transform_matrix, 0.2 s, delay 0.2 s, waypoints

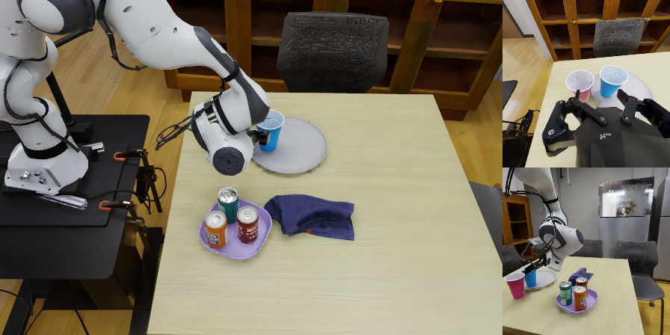R 522 112 148, 9 84 -53, 99 -12 -2, 88. Camera 542 -783 1003, 0 66 -75, 100 0 0
matrix: 0.079 0.992 0.094 0.522 0.527 -0.122 0.841 0.112 0.846 -0.017 -0.533 0.148; gripper: 0.088

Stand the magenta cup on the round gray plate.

matrix: 0.130 0.974 0.188 0.462 0.539 -0.228 0.811 0.101 0.832 -0.004 -0.555 0.141
